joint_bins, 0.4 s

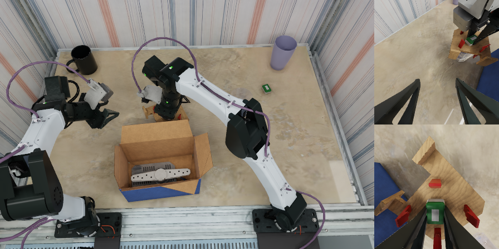R joints 47 137 133 -77 -4 -21, 343 62 112, 7 16 -98, 92 -40 0, 26. L joints 9 81 53 -30 42 47, 343 245 156, 49 -59 -65, -77 -64 0, 60. Camera -169 -2 936, 50 0 -87, -2 -100 -1

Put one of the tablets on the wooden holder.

128 123 129 129 128 128 43 128 128 128 128 128 128 169
